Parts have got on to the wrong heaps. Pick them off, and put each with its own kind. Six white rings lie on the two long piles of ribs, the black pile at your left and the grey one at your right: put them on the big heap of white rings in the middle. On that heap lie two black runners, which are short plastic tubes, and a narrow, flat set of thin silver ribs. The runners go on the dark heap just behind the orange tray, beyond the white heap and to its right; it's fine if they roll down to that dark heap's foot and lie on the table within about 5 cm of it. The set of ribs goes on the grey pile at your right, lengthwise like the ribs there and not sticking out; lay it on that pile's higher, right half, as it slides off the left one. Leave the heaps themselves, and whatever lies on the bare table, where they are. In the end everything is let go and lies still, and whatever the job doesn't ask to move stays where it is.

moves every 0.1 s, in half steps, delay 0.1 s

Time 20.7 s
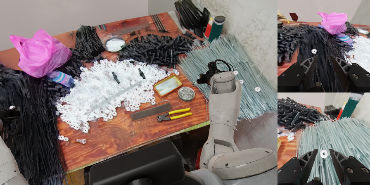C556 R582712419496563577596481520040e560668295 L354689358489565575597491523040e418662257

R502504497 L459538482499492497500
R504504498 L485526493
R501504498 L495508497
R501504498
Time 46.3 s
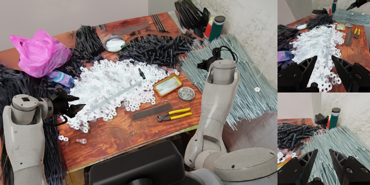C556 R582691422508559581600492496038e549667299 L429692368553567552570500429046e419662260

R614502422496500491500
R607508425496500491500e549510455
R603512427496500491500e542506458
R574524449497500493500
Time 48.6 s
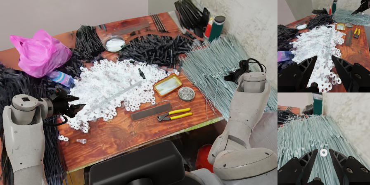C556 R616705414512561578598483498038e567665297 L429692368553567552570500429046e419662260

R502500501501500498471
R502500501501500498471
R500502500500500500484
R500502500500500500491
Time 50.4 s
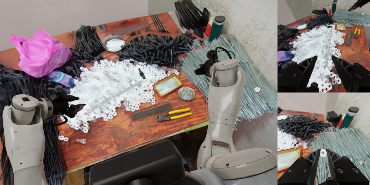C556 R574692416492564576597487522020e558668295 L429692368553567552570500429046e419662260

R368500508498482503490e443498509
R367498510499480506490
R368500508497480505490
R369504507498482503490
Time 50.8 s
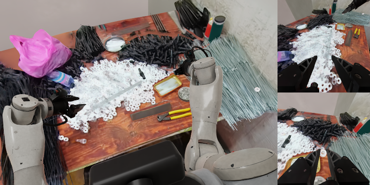C556 R544693418479566572593491536020e547668297 L429692368553567552570500429046e419662260

R368504508498482503490
R369504507496480502490
R371502508498480503490
R371502508498482503490e441474520
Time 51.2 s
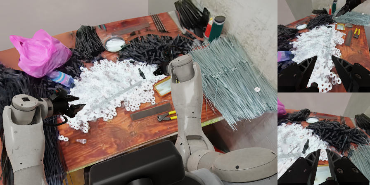C556 R518694419468567567588494548020e538665300 L429692368553567552570500429046e419662260

R369508507498482503490e439470523
R366506507496480507490
R376522506495482504490
R381530507498482503490
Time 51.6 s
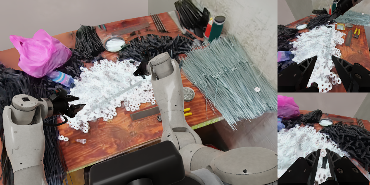C556 R492697421458567561581497559020e528659304 L429692368553567552570500429046e419662260

R410552501498484503490
R441564501496490502490
R473560498
R491546499
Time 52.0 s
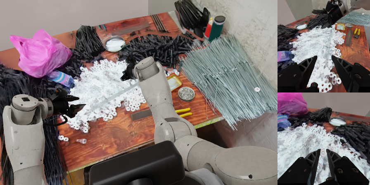C556 R476707422451567556575499566020e524654310 L429692368553567552570500429046e419662260

R503524502
R502506501
hold
hold
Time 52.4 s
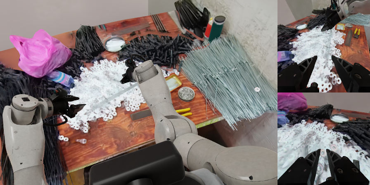C556 R475712421451567555575500566020e524652312 L429692368553567552570500429046e419662260

hold
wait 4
R500502500502500501522
R500504500502500501522
R501506498500500500514
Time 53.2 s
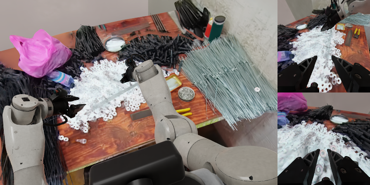C556 R475712422451567556575500566032e524652312 L429692368553567552570500429046e419662260

R501504498
R501472498
R502440497501502498500
R527414491504508498500
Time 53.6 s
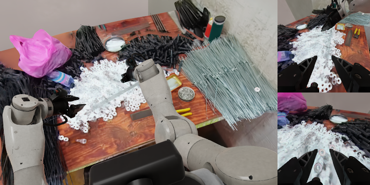C556 R476711422451567555575500566040e524653311 L429692368553567552570500429046e419662260

R555408480504516498500
R590432471507520497500
R607454463507518497500
R625484457502520497500
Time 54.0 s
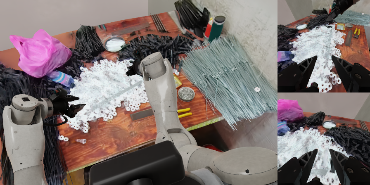C556 R489693417459567562582497557040e525660301 L429692368553567552570500429046e419662260

R626492460505520496500
R627500458505520496500
R630502456502520497500
R630502456502522497500
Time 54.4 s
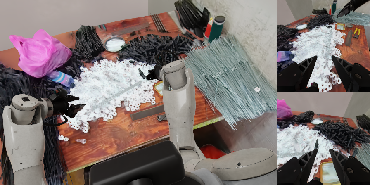C556 R515691409470566569590494544040e533668290 L429692368553567552570500429046e419662260

R629500457505522496500e513518452
R626502455504520498500e507512455
R626502455502520497500
R629500457502522497500
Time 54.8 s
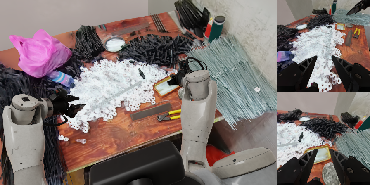C556 R542691401483565574595491530040e537672281 L429692368553567552570500429046e419662260

R629498457504522498500
R628500456505520496500
R629502455503520495500e506504483
R629500455502520497500e505502491
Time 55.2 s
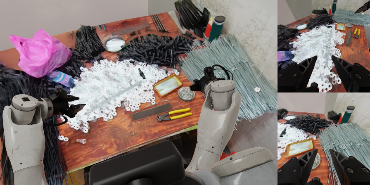C556 R569690392496563578598488515040e542674275 L429692368553567552570500429046e419662260

R628498456504522498500
R628498459502522497500
R630500456502522497500
R628502456502520497500
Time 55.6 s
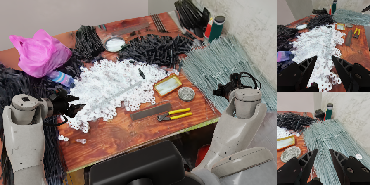C556 R595690384509561579599486499040e545674274 L429692368553567552570500429046e419662260

R629508455502520497500
R622510458502520497500
R617516459502520497500
R582528470501514498500
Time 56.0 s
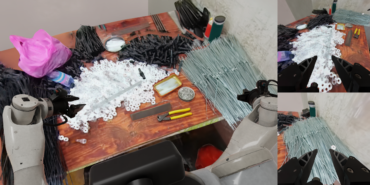C556 R621691375522559578598484485040e552674274 L429692368553567552570500429046e419662260

R550540479500508500500
R520526494
R507508497
hold
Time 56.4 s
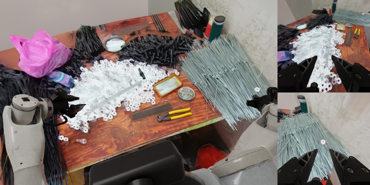C556 R630696372526558577597484480040e554674275 L429692368553567552570500429046e419662260

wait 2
R505502519
R508506537
R508510552
R509514557
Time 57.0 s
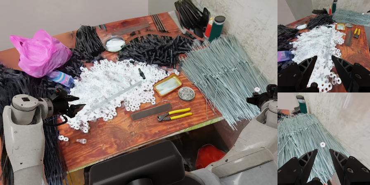C556 R631697375526558577596484479040e555674278 L429692368553567552570500429046e419662260

R511520551
R509524543
R506528525
R503526514
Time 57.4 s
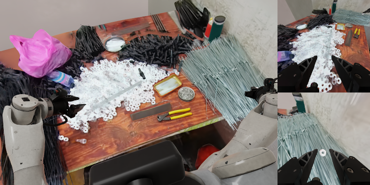C556 R634700386526558577596484479040e559672285 L429692368553567552570500429046e419662260

R502516504
R502504501
hold
hold
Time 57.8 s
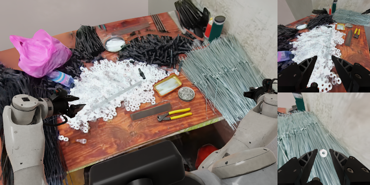C556 R634703387526558577597484480040e559671286 L429692368553567552570500429046e419662260

hold
R500500500499500497470
R500500500499500497470
R498502499500500500482
R498502499500500500491
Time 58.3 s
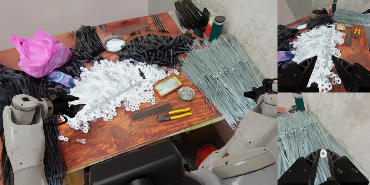C556 R635703387527558577596483479019e559671286 L429692368553567552570500429046e419662260

R498502499500500500491
R500500500500500500491
R498476499
R497452501
R468438506498490499490
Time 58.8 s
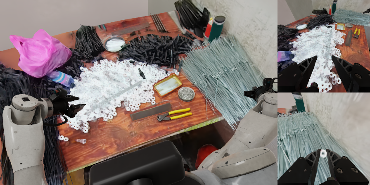C556 R634701387526558577597484479019e559671286 L429692368553567552570500429046e419662260

R438434509497482501490
R405452514497478501490
R382472517497476501490
R366494516496474502490
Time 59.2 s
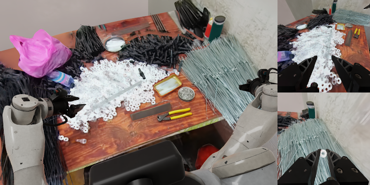C556 R619690389516560579598485492019e558672284 L429692368553567552570500429046e419662260

R367500517497476501490
R367506517496476502490
R365506518495474504490
R366506516496474502490
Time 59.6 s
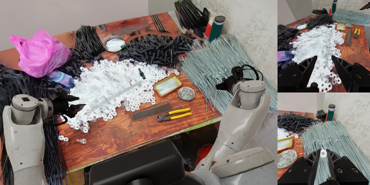C556 R591690393501562578599486510019e551673280 L429692368553567552570500429046e419662260

R366506516496474502490
R366508516496474502490
R366506516496474502490e460496508
R363504517495474504490e457494513
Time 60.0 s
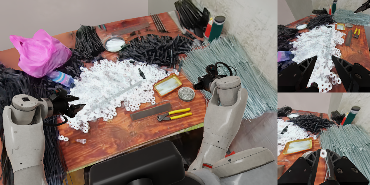C556 R564691396486564575595488528019e545673280 L429692368553567552570500429046e419662260

R363502521497476505490
R364504520498476503490
R365506518496474502490
R365506518496474502490
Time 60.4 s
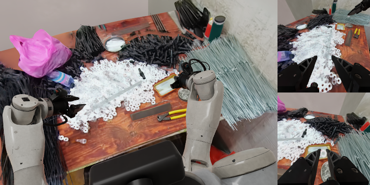C556 R536692400471565570589491545019e538672283 L429692368553567552570500429046e419662260

R363506517495474504490
R365506518496474502490
R366504519496474502490
R365506518496476502490
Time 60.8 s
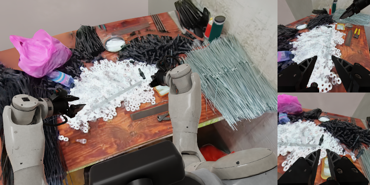C556 R512693403459567562580494559019e533669288 L429692368553567552570500429046e419662260

R366510516498476503490
R368524516496474502490
R376538515495474504490
R408556509496480502490
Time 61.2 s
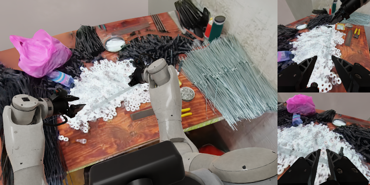C556 R482698407446567551567497574019e526663297 L429692368553567552570500429046e419662260

R439572505496486502490
R474568500497492501490e511490523
R496556500e517498515
R504532500
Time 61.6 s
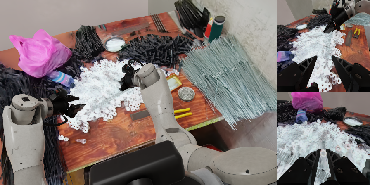C556 R470710408441566545560499580019e524659303 L429692368553567552570500429046e419662260

R501510498
hold
hold
R502502501498500499526 L510506506500504500500
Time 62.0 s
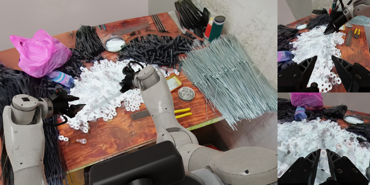C556 R470712408441567545560499580019e525659303 L429692368553567552570500429046e420661260

R502502501498500499526 L522510511499506502500
R500500500500500500517 L532514517499508502500
L536516522499508502500e496488518
R500474500 L543520526499508502500e496486526
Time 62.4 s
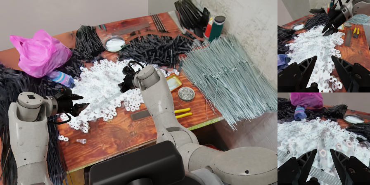C556 R471712408441567545560499580043e526659304 L434694371555567550567500426046e421661263

R503448499 L543524526498510503500
R531430507498512499500 L549524530498512503500
R559430511496520495500 L551526531498512503500
R588454517496524495500e530514497 L549524530497512501500
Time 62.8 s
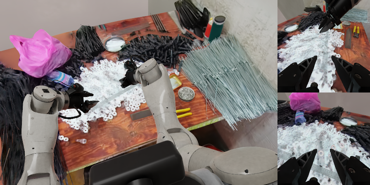C556 R475702409444569546564500577043e526660303 L444699377557569544561501421046e423658270

R610478520495524492500e538514500 L544524527497510501500
R612508517494524491500 L536520525498508503500
R598514516496522495500 L534518521498508503500
R567536509496516495500 L527514517
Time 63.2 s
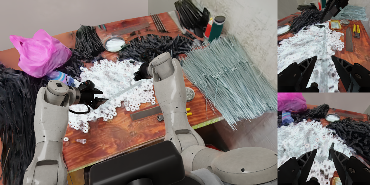C556 R493698412454573551575500566043e531662303 L452703381559570540556500417046e427655277

R539546505497510498500 L522512514e503490514
R512534500 L512508507e498492508
R502514497e489500495
Re489498495 L496500500
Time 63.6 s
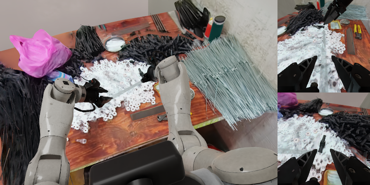C556 R503705413460575553580500560043e533663302 L457705384559571538554500416046e428653281

R497498501
R499496502
hold
hold
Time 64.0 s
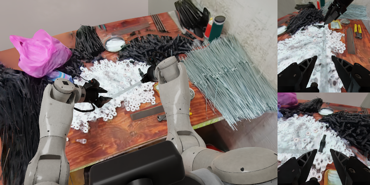C556 R503705413460575553580500560043e532663302 L456705384559571538554500416046e428653281

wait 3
R485502521 L514510508
R469506542 L525520517
R460520546 L525534513
R462536543 L511544505498498499500
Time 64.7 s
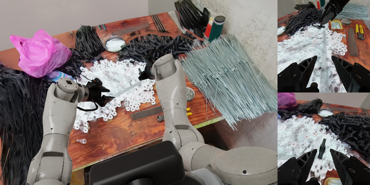C556 R499706419460574554580499560043e530659306 L459707387559571539554501416046e430652283

R478542521 L504542500
R491536506 L503530499
R503524502 L500514500
R503510499 L499510497
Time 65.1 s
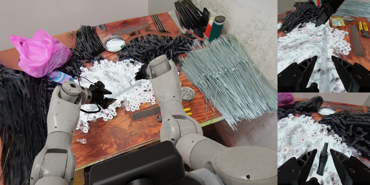C556 R495713423460574553580500560043e529654312 L460713387559570539555500416046e433651285

R506506499 L500510496
R506506499 L500510496
R506506499 L500510496
R506506499 L500510496
R504506498 L500510496
R504506498 L500510496
R504504498 L500510496
R503504499 L500510496
R501504498501500498460 L499508497499500502464
R501504498501500498460 L499506497499500502464
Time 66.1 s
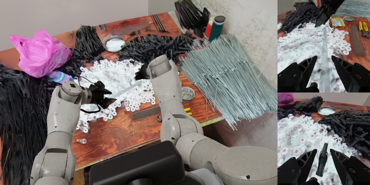C556 R495713424460574554580500560037e529654312 L460713388559570539555500416040e433651285

R502504497500500500472 L499506497499500502477
R499504497500500500478 L501504498500498500489
R499504497498500499478 L501504498500500500490
R499504497498500499478 L499504497498500499490
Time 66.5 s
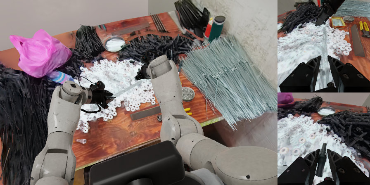C556 R495713424460574554580500560023e529654312 L461713388559570539555501416021e433651285

R499504497 L499504497
R499504497 L499504497
R499504497 L499504497
R499504497 L499504497
R499504497 L499504497
R499504497 L499504497
R499486497 L499504497
R499466497 L499504497
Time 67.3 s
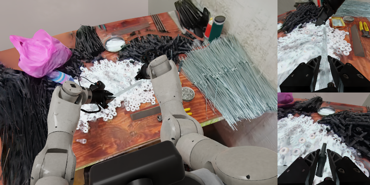C556 R496713423460574554580500560023e529654312 L461713388559570539555500416020e433651285

R509440505506510501490 L499504497
R519424511511520505490 L499504497
R552438518513530506490 L499504497
R585450526514536504490 L499504497
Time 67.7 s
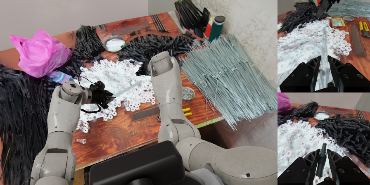C556 R501703424466572560586499551023e527656308 L461713388559570539555500416020e433651285

R599472526516536505490 L499488497
R601484527515536507490 L499474497
R605500527513538506490 L501452498505506503490
R603500530516538505490 L503436499511514505490
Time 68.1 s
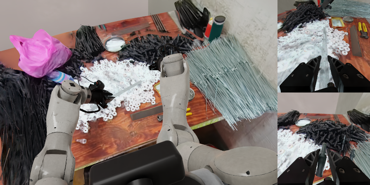C556 R523699430483565574597497525023e526658305 L460710387559571538555500416020e432652284

R593512531515536507490 L504434490516520505490
R586522532514534508490 L503434483517524506490
R559534529509524505490 L505442473518524509490
R539542528505514503490 L505446468518524509490
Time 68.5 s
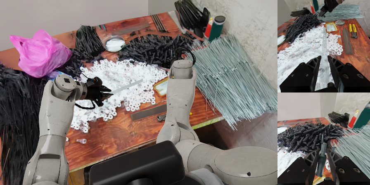C556 R543704436502557582600498499023e527657307 L460698384561570537542510410020e427653281

R511538523503504502490e528492524 L505458468515520507490
R501532514 L507464474512516503490
R492512509 L507480485507510500490
R493496507 L502490497e486494496
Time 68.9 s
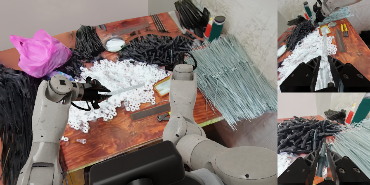C556 R546713439505557582600499495023e532656311 L461691377563570535530520407020e423654276

R498486508 L502494501e487494499
R498488508 L501494503
R496488507 L502492504
R497488505 L501492503
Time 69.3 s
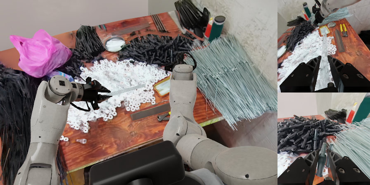C556 R546713439504557582600499496023e532656311 L461691377563569535529520406020e421654275

R498492503 L501494503
R496496502 L502496501
R496498502
R497498501
